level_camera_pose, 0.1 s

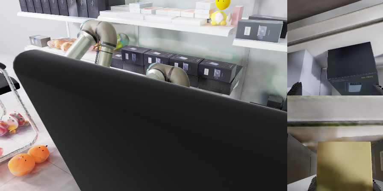R 160 785 1276, 54 27 80, -83 -1 56, 58. L -182 729 1444, 60 67 43, -58 0 81, 84. Camera 1012, 0 45 89, 100 0 0
R540696569554527580417499556058 L454682611560567543442500581084

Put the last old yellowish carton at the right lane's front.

R543701574554528580417499556058 L454682611560567543442500581085
